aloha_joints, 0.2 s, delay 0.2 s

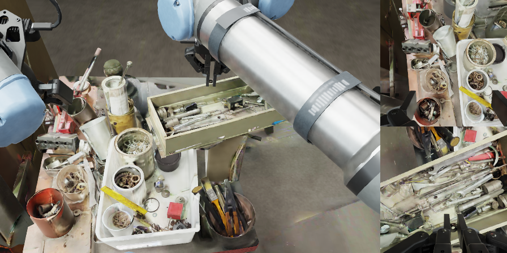R joints -54 -97 -77 -95 90 216, 522 -32 365, 2 2 -100, 2 100 2, 11. L joints -45 -53 -111 -85 70 41, 368 308 417, 48 0 -88, 0 -100 0, 87. Camera -106 19 854, 69 0 -72, 1 -100 1
[-0.784, -0.916, -1.934, -1.490, 1.228, 0.708, 1.00, -0.943, -1.694, -1.340, -1.657, 1.579, 3.771, 0.12]

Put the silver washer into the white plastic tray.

[-0.784, -0.916, -1.934, -1.490, 1.228, 0.708, 1.00, -0.781, -1.465, -1.675, -1.407, 1.638, 4.154, 0.00]
